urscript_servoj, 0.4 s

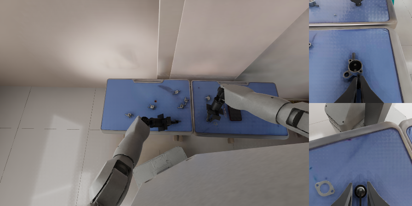R joints 1 -46 37 63 30 54 62, 237 -390 19, -45 44 -78, 70 71 0, 20. L joints 19 3 -61 -34 -8 -36 48, 323 -172 7, -30 -84 -45, -92 38 -9, 5. Torso joints -47. Base. Head -26 70. Camera 180 29 975, 31 -15 -94, -43 -90 0
servoj([0.0156, -0.8046, 0.6501, 1.0948, 0.5197, 0.9449, 1.0877]) # right
rq_move(200) # right
servoj([0.3335, 0.0529, -1.0728, -0.6017, -0.1471, -0.6281, 0.8308]) # left
rq_move(240) # left
set_torso([-0.047])
set_base([0.000, 0.000, 0.0000])
set_head([-0.4537, 1.2257])

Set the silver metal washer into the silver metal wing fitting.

servoj([-0.0210, -0.8235, 0.7176, 1.0895, 0.5130, 0.9428, 1.0314]) # right
rq_move(213) # right
rq_move(247) # left
set_base([0.000, 0.000, -0.0005])
